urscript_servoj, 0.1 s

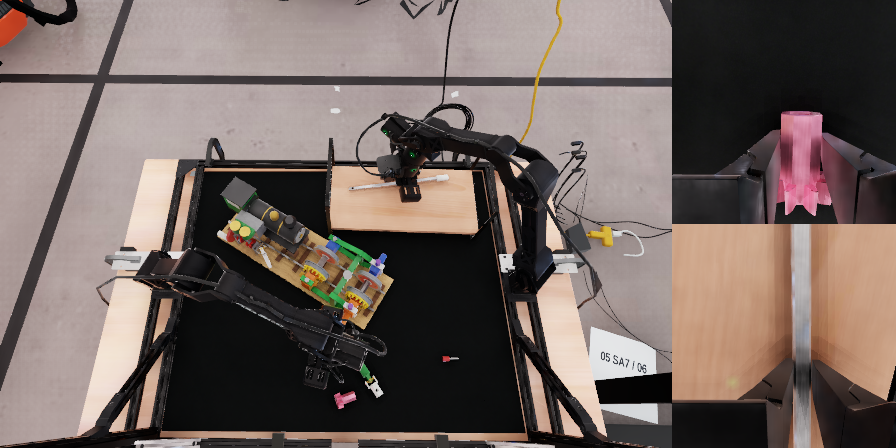R joints -44 118 84 -48 -5 -52, 280 -152 57, 4 17 -98, 99 14 7, 9. L joints -22 133 100 -54 0 -9, -170 40 18, -2 -7 -100, -97 22 0, 20. Camera -297 6 1043, 41 1 -91, 1 -100 -1
servoj([-0.7729, 2.0508, 1.4720, -0.8442, -0.0857, -0.9101]) # right
rq_move(226) # right
servoj([-0.3878, 2.3129, 1.7505, -0.9433, -0.0086, -0.1635]) # left
rq_move(192) # left

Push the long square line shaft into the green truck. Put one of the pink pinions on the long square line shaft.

servoj([-0.7725, 2.0511, 1.4776, -0.8491, -0.0858, -0.9101]) # right
rq_move(255) # right
servoj([-0.3873, 2.3120, 1.7488, -0.9417, -0.0076, -0.1633]) # left
rq_move(227) # left
